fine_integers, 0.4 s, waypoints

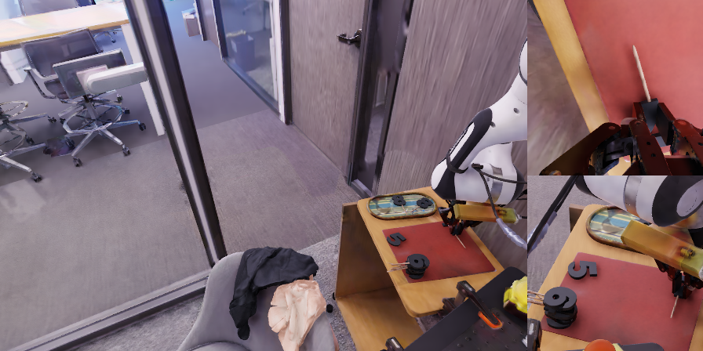R 391 -333 16, -1 0 -100, 66 75 -1, 18. Camera 64 439 839, 71 -31 -64, -47 -88 -10
39128,-33308,1568,-10991,-29350,42,1847

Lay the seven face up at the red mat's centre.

39079,-32608,3469,-11928,-28989,50,0
